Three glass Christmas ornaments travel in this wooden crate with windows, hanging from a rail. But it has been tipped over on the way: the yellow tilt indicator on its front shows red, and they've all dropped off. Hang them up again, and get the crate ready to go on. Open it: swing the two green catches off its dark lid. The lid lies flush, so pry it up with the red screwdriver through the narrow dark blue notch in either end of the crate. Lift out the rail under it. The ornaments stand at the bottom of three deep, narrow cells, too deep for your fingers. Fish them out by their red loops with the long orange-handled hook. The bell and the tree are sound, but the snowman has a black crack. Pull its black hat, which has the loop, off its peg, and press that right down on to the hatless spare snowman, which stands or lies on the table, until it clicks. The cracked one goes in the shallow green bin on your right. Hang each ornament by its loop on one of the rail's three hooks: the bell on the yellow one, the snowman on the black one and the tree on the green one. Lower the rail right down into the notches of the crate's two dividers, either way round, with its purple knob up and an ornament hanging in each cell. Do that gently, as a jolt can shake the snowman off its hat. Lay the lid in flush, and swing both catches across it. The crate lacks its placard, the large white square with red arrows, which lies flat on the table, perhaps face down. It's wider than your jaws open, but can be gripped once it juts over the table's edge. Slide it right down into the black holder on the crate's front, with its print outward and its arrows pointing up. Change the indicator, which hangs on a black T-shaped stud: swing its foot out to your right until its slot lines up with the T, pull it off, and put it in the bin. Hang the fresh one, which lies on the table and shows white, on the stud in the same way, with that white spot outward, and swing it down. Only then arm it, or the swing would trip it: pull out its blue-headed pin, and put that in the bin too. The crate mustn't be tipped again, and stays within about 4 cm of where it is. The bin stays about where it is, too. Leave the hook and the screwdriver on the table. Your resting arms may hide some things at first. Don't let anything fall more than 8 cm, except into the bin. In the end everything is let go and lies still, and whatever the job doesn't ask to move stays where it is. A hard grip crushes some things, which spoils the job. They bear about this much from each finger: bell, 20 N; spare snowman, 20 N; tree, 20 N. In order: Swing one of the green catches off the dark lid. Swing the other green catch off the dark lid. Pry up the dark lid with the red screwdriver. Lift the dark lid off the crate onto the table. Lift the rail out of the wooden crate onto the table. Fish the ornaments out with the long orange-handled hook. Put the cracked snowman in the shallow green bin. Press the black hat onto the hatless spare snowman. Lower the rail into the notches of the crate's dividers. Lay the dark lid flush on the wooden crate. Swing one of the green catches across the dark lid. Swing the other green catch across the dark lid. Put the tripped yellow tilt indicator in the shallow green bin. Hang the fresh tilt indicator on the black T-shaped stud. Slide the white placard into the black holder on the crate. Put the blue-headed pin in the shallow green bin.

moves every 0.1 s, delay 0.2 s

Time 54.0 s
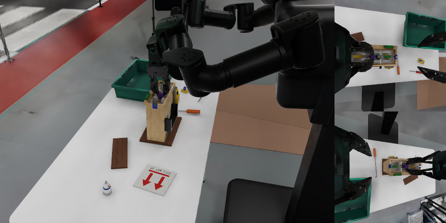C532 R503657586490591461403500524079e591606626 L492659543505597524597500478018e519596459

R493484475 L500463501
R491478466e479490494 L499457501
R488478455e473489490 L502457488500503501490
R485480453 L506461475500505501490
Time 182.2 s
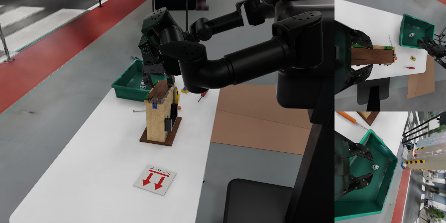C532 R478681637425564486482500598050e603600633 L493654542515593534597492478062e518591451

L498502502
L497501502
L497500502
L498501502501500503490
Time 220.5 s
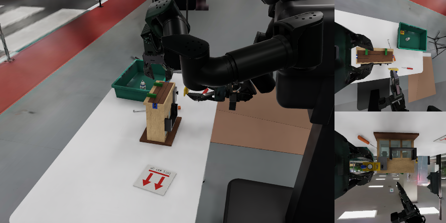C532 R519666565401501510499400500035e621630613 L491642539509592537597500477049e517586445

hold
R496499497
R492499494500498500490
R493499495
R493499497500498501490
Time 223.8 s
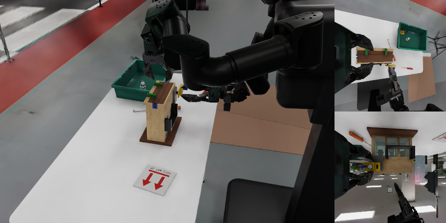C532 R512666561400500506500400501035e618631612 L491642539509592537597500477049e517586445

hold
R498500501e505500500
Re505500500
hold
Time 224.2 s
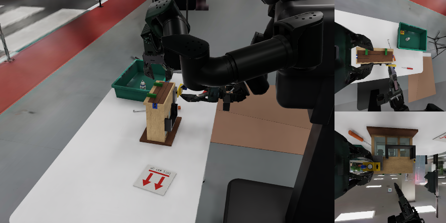C532 R511666562400500506500400501035e618631612 L491642539509592537597500477049e517586445

hold
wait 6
R499499500500502500490
R497499501500505500490
R496500501500506500490
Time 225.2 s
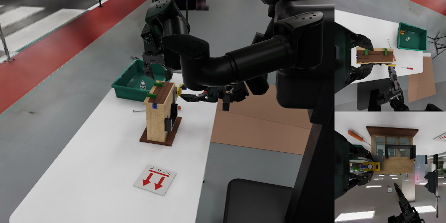C532 R511666562400500507500400501035e619632611 L491642539509592537597500477049e517586445

R496500501500506500490
R496500501500505500490
R496500501500505500490e503509485
R496499501500503500490e504506490
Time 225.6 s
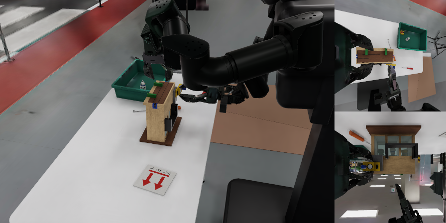C532 R510666562401500515500400500036e618635606 L491642539509592537597500477049e517586445

hold
hold
hold
R499500500494500502490
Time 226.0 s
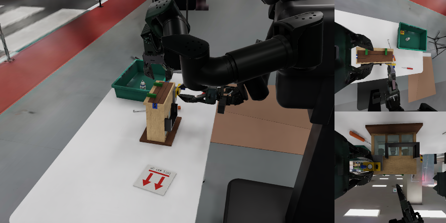C532 R510666562402500518501400502036e620637603 L491642539509592537597500477049e517586445

R499501500488500503490
R500503499479500505490
R501504499472500507490
R501504499469501508490
R501504498469500508490
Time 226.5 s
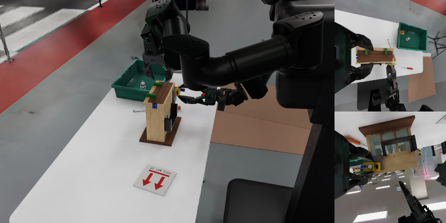C532 R510668562402497518509406533035e627637602 L491642539509592537597500477049e517586445

R500504497469500508490
R500503497469500508490
R500503496468500508490e511504488
R500502496469500508490e508506485
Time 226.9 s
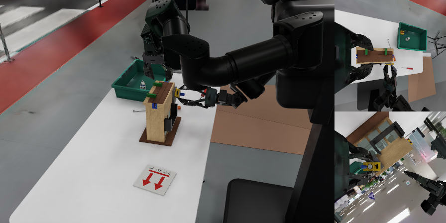C532 R509670561402495520518433572035e632638599 L491642539509592537597500477049e517586445

R500502496469500508490
R499501495469500508490
R499500495470501508490
R499500495470501508490
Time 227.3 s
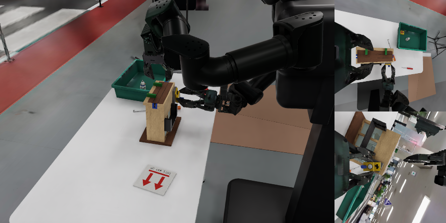C532 R509671559403494522523468592035e634640594 L491642539509592537597500477049e517586445

R499499496478500506490
R500498497485500504490
R500498498493500503490
R500498499
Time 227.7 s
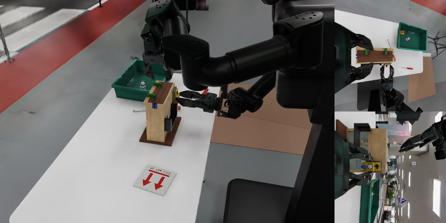C532 R509671557403494525525502597035e633643589 L491642539509592537597500477049e517586445

hold
hold
R500498500
hold
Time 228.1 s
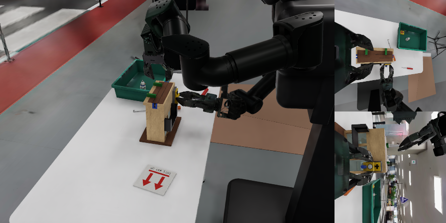C532 R509671557403493525525504597035e632643588 L491642539509592537597500477049e517586445

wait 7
R500498500499500500514
R500498500499500500513
R500500500500500500511
R500504500
R500504500
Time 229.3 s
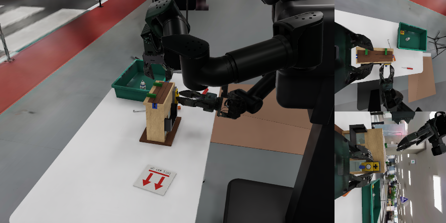C532 R509670557404492525525505597047e632643588 L491642539509592537597500477049e517586445

R500503500
R500503500
R500503500
R500503500
R500503500
R500503500
R500502500
R500502500
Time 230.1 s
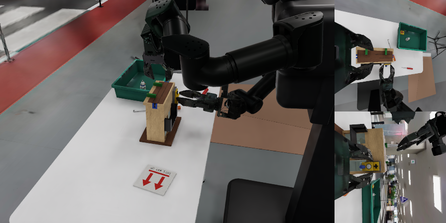C532 R509670557404492525525504597048e632643588 L491642539509592537597500477049e517586445

hold
hold
R506501498 L499501494498497499500
R513502496 L498503489496495497500
R522503494 L496508478493491495506
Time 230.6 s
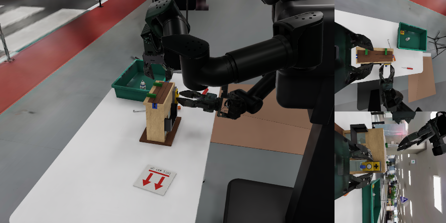C532 R509670557404492525525504597048e633643588 L491642538508593536598500479049e517585445

R528504492 L494513469491486494506
R525504492 L493520461491482495509
R520504494 L492525456491480497507
R511502497 L495531455492480498508
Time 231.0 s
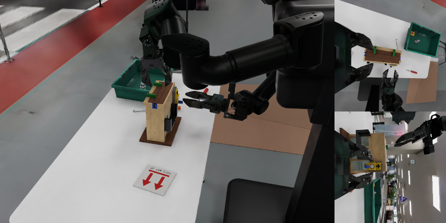C532 R518671555404492525525504597048e637642588 L489647527509596527600492498055e517585444

R504502498 L496532458493480499506
L489531451493476501507e503485478
L488533446493473502505e506498474
L488536444494471502507e511515471
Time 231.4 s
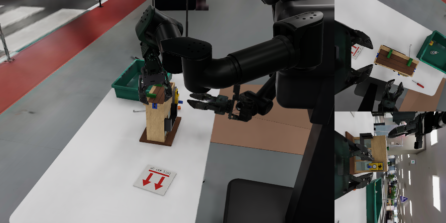C532 R520671554404493525525504597048e639641588 L488659512505598520597490523063e519585438

L491540444495470502505e515523468
L494542446497470502507e519523463
L494543447498470502505e522519462
L496541450498472502506
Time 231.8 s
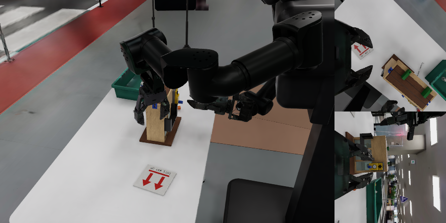C532 R521671554403493525525504597048e639641588 L483674491492599514579497561071e524590426

L498538456499473502500
L500533462500476502505
L500529466501479502500
L501520478501485501500
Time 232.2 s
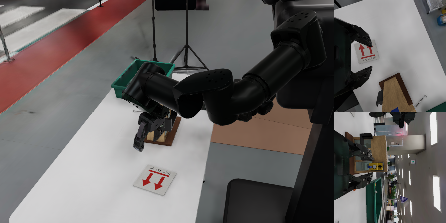C532 R521671554403493525525504597048e639641588 L480686476484598510554501584076e532594415

L502514485500490500500
L501506496501496500500
L502502498
hold
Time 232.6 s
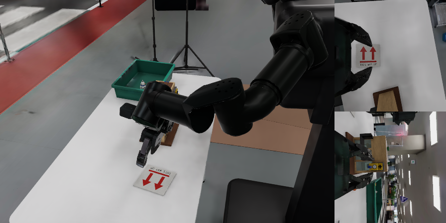C532 R521671554403493525525504597048e639641588 L480692469481598508540500592078e537596409

hold
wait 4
L494506502
L488512504
L479522508
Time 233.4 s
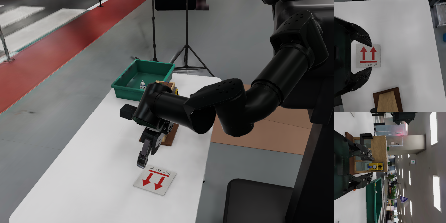C532 R521671554403493525525504597048e639641588 L479692469481598509540500592078e536597411

L471529511499499500500
L478529509
L489526505
L499521499
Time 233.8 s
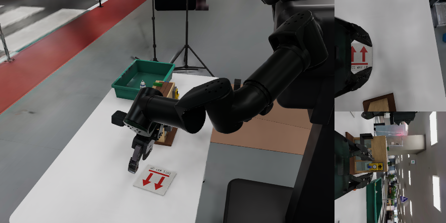C532 R521671554403493525525504597048e639641588 L469702473480598508539500592078e532601418

L506518498
L513511494500498499500
L518505491500495499500
L520501487500493500500
